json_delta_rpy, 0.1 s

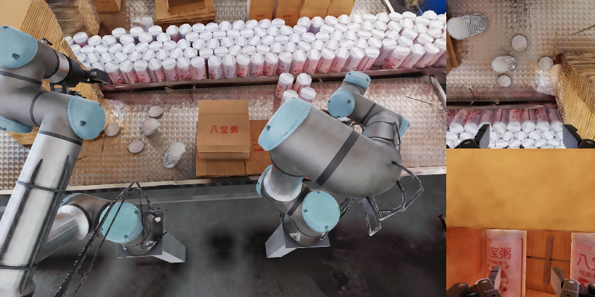R 253 -411 97, -39 15 -91, 83 -37 -42, 66. L 371 373 423, 50 1 -87, 0 100 1, 88. Camera -190 -13 1020, 47 0 -88, -5 -100 -2

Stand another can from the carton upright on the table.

{"right": {"position": {"x": -1.7, "y": 0.6, "z": -0.8}, "rotation": {"roll": 0.4, "pitch": 0.7, "yaw": 0.0}, "grip": 0.89}}
